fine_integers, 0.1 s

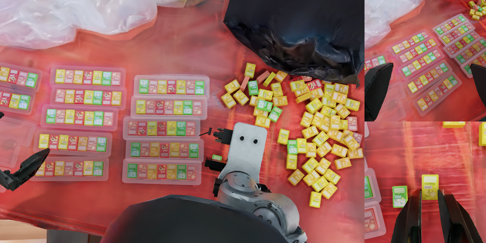R 225 -34 33, 45 2 -89, 4 -100 0, 14. L 152 276 180, 74 -32 -59, -36 -93 5, 82. Camera 103 27 799, 21 6 -98, 29 -96 0
22470,-3441,3298,-30475,-541,-7270,1429,15194,27622,18040,25931,-4406,12937,8180

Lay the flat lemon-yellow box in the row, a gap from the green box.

21479,-3518,2718,-30545,-707,-7179,0,15191,27615,18045,25928,-4412,12937,8180
